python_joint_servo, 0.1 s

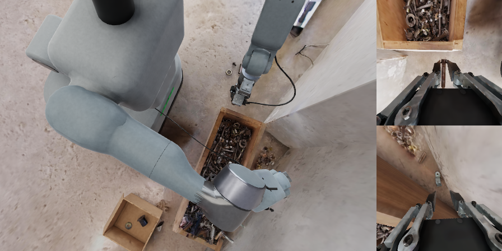R joints 26 83 -130 54 112 -36 -6, 607 -240 152, 17 -22 -96, 72 -64 27, 36. L joints -43 -63 126 -110 -73 17 3, 347 122 212, 5 -23 -97, -100 -4 -4, 17. Camera 237 -201 1121, -6 14 -99, 92 39 0
right.servo_j([0.454, 1.450, -2.265, 0.946, 1.948, -0.621, -0.106])
right.gripper.move(0.036)
left.servo_j([-0.759, -1.092, 2.201, -1.923, -1.266, 0.300, 0.047])
left.gripper.move(0.017)

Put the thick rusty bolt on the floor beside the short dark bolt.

right.servo_j([0.384, 1.464, -2.272, 0.859, 1.932, -0.607, -0.135])
right.gripper.move(0.037)
left.servo_j([-0.735, -0.964, 2.323, -1.910, -1.052, 0.169, 0.085])
left.gripper.move(0.000)
